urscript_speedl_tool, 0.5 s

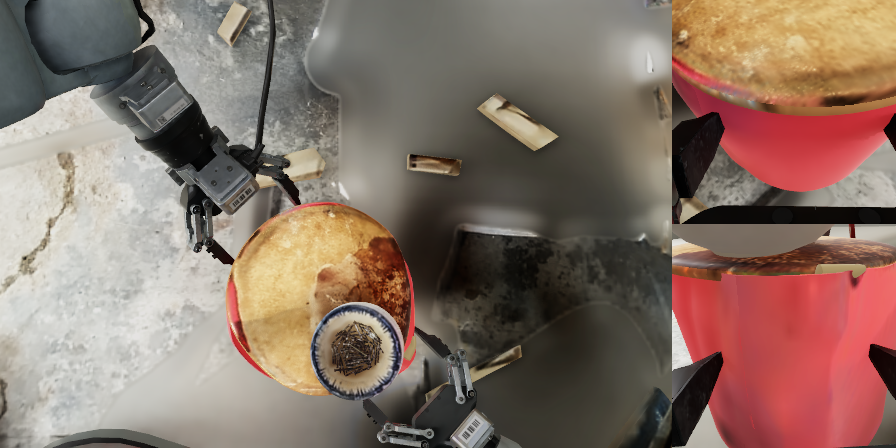R 161 679 -87, -68 19 71, 72 0 70, 93. L 36 670 41, 59 55 -59, -71 0 -71, 92. Camera 835, 16 98 9, 99 -16 0

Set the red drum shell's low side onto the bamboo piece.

speedl(in_tool([0.023, 0.001, -0.004, -0.01, 0.01, 0.00]), a=5) # right
rq_move(29) # right
speedl(in_tool([0.020, -0.001, -0.011, 0.00, 0.00, 0.00]), a=5) # left
rq_move(29) # left
